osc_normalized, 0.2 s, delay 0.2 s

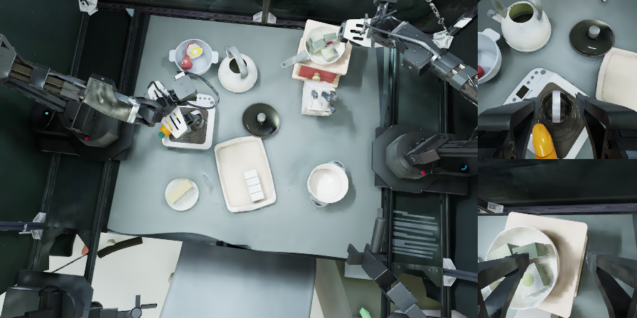R 303 -245 175, 51 23 -83, 7 -97 -23, 62. L 46 181 145, 35 -47 -81, -80 -60 1, 43. Camera -262 24 1056, 20 1 -98, 10 -99 1

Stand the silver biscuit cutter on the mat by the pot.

[0.000, 0.000, 0.000, 0.000, 0.000, 0.000, -1.00, 0.001, 0.009, -0.037, 0.000, 0.000, 0.000, -0.41]
